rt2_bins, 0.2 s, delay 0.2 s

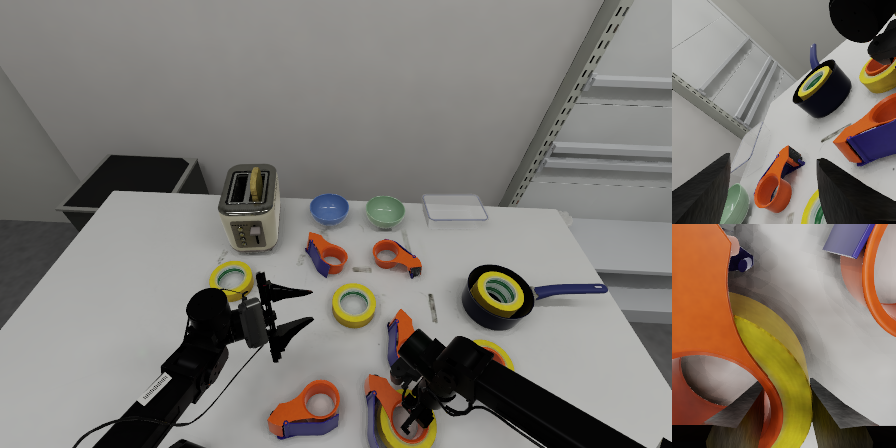R 145 -148 39, 3 7 -100, 71 -70 -3, 27. L 260 99 230, 37 -93 -4, -65 -22 -73, 50. Camera -65 38 802, 70 2 -72, 4 -100 2

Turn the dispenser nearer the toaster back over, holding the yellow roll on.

0 128 128 123 129 128 128 255 128 129 128 127 132 129 111
